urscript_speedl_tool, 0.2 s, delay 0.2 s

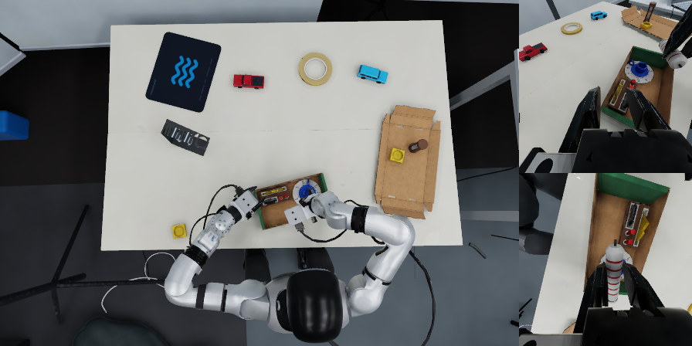R 134 1106 19, -23 97 0, -42 -10 90, 22. L -5 1101 56, 65 52 56, 66 0 -76, 36. Camera 1222, 0 99 11, 100 0 0

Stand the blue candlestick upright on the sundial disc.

speedl(in_tool([-0.010, -0.020, 0.042, 0.32, -0.20, 0.19]), a=5) # right
rq_move(255) # right
speedl(in_tool([0.002, -0.001, -0.001, 0.01, 0.00, 0.01]), a=5) # left
rq_move(144) # left
